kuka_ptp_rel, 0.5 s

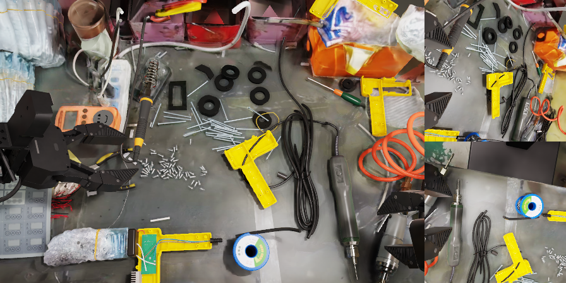R joints -20 -150 21 -155 -61 4 38, 239 -243 205, 6 20 -98, 98 16 10, 44. L joints 104 85 95 -134 66 30 -29, 353 185 142, 27 -67 -69, -90 -43 7, 64. Camera 161 22 749, 35 2 -94, 5 -100 0

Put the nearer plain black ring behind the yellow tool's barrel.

R: GRIP(44.1)
L: PTP_REL {A1 -6.60, A2 23.25, A3 -10.45, A4 11.08, A5 22.16, A6 -7.13, A7 23.02}
L: GRIP(64.5)
